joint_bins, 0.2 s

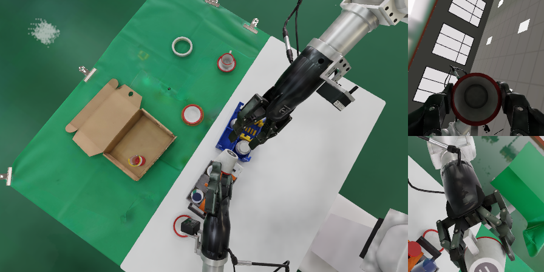R joints 52 55 -122 101 111 -68 -15, 357 -22 392, 12 83 -54, 74 28 61, 68. L joints -16 -31 108 -57 -154 80 -73, 365 50 353, 47 -85 23, 31 40 86, 55. Camera 402 84 886, 8 -13 -99, -83 -55 0

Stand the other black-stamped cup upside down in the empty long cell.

129 118 121 128 117 135 132 143 128 128 128 128 128 128 128 87
